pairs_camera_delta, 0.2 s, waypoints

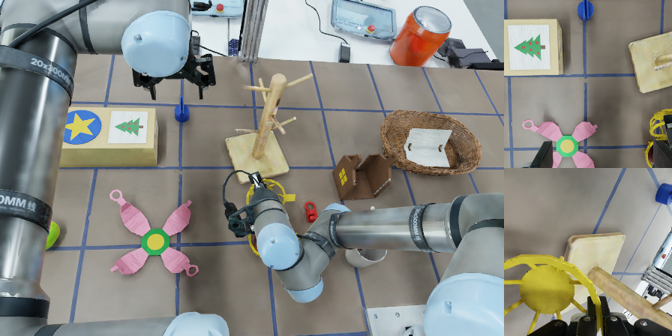R 19 39 955, -10 -37 92, -38 -84 -38, 6. L -149 -144 724, -10 45 89, 99 -4 13, 88. Camera 954, 14 -50 -86

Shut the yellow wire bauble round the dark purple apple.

R: position x=+5 y=+8 z=-20 rotation rx=+11.1 ry=-1.1 rz=+2.5 grip=-6
